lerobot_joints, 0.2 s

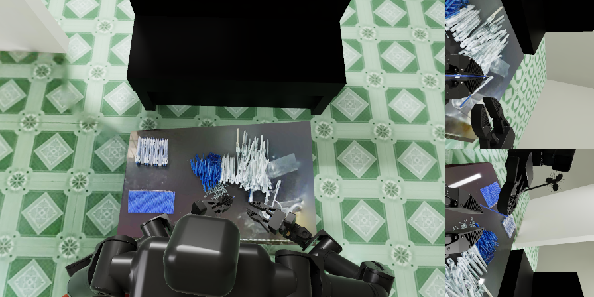R joints 12 -68 54 -101 -39 -39 18, 239 -151 198, 44 87 -21, 86 -48 -17, 22. L joints 16 38 -46 -128 19 17 6, 258 -64 216, 55 -75 -35, -76 -63 16, 1. Camera 80 -37 1467, 30 1 -95, 8 -100 1
{"right_j1.pos": 11.8, "right_j2.pos": -67.8, "right_j3.pos": 53.6, "right_j4.pos": -100.5, "right_j5.pos": -38.6, "right_j6.pos": -38.9, "right_j7.pos": 18.2, "right_grip.pos": 24, "left_j1.pos": 15.8, "left_j2.pos": 38.3, "left_j3.pos": -45.9, "left_j4.pos": -128.0, "left_j5.pos": 19.5, "left_j6.pos": 16.8, "left_j7.pos": 5.6, "left_grip.pos": 2}

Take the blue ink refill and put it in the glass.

{"right_j1.pos": 11.8, "right_j2.pos": -67.8, "right_j3.pos": 53.6, "right_j4.pos": -100.6, "right_j5.pos": -38.6, "right_j6.pos": -38.9, "right_j7.pos": 18.2, "right_grip.pos": 23, "left_j1.pos": 13.6, "left_j2.pos": 37.1, "left_j3.pos": -47.8, "left_j4.pos": -123.3, "left_j5.pos": 16.1, "left_j6.pos": 9.8, "left_j7.pos": 1.3, "left_grip.pos": 0}
